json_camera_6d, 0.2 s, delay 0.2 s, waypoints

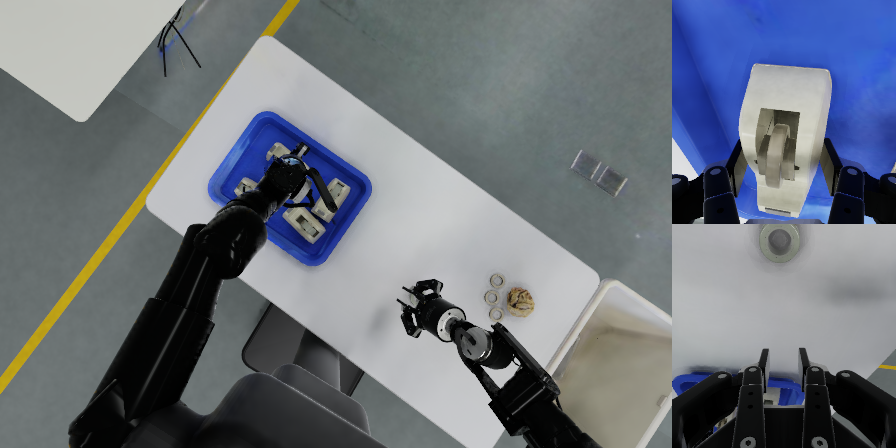R 166 173 869, -38 -16 91, -45 89 -3, 29. L -129 -165 975, -16 -30 94, -63 77 14, 59. Camera 1003, 0 -3 -100
{"right": {"position": [0.166, 0.173, 0.869], "rotation": [0.811, 0.419, 0.410, -0.447, 0.894, -0.030], "gripper": 0.029}, "left": {"position": [-0.129, -0.165, 0.975], "rotation": [0.764, 0.565, 0.312, -0.625, 0.767, 0.142], "gripper": 0.059}}

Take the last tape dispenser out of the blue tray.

{"right": {"position": [0.166, 0.174, 0.869], "rotation": [0.810, 0.420, 0.408, -0.449, 0.893, -0.029], "gripper": 0.030}, "left": {"position": [-0.129, -0.165, 0.976], "rotation": [0.759, 0.570, 0.315, -0.631, 0.763, 0.139], "gripper": 0.054}}
